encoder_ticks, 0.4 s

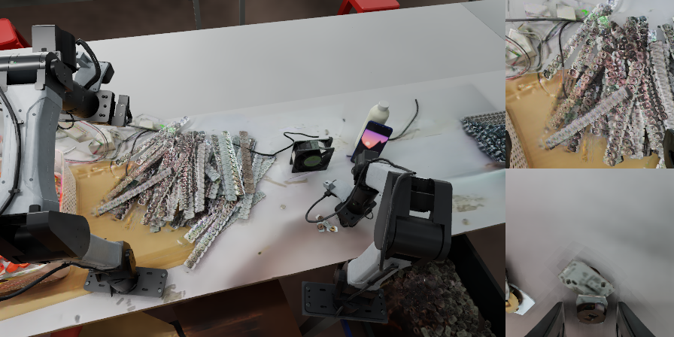R joints -7 90 44 -44 0 -50, 229 -308 16, -1 0 -100, 68 -73 -1, 35. L joints 12 77 99 -83 6 11, 280 321 323, 49 0 -87, 0 -100 0, 98. Camera -192 -39 842, 57 3 -82, 8 -100 3
1968,3070,2546,1543,2050,1476,35,2189,2929,3179,1102,2118,2171,98

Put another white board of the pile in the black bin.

1966,3080,2542,1556,2045,1468,10,2189,2929,3179,1102,2118,2171,98
